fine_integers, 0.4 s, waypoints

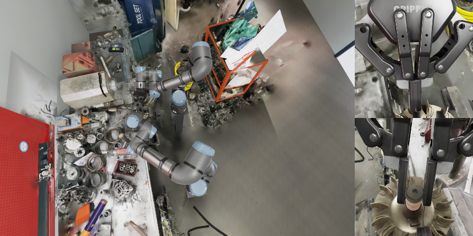R 316 -321 1065, 21 73 -65, 98 -16 13, 2. L 310 -286 1097, -9 -55 -83, -97 24 -6, 18. Camera 125 226 2312, -6 -31 -95, -98 19 0
31599,-32130,106492,-18653,-16802,-9782,236,31038,-28583,109700,16125,-21103,5652,1778

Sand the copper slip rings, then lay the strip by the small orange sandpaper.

31629,-32118,106476,-18620,-16794,-9743,0,31038,-28583,109700,16153,-21104,5670,27
